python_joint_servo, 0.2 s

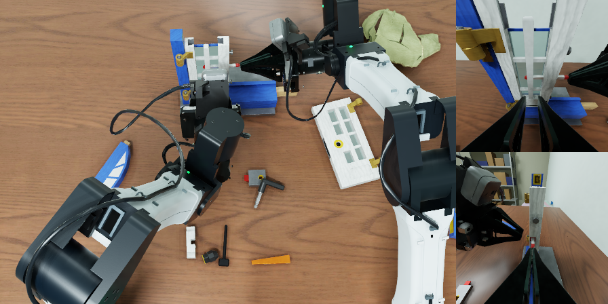R joints 11 137 99 -10 -80 -48, 476 2 148, -6 99 -13, 100 6 0, 0. L joints -35 106 45 38 -34 -13, 436 69 134, 95 4 -32, 4 -100 -1, 17. Camera 34 36 901, 34 0 -94, 0 -100 0
right.servo_j([0.188, 2.397, 1.734, -0.179, -1.396, -0.840])
right.gripper.move(0.000)
left.servo_j([-0.618, 1.854, 0.790, 0.668, -0.598, -0.232])
left.gripper.move(0.017)

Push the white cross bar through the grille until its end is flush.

right.servo_j([0.196, 2.393, 1.720, -0.140, -1.390, -0.806])
left.servo_j([-0.652, 1.790, 0.753, 0.657, -0.657, -0.257])
left.gripper.move(0.016)
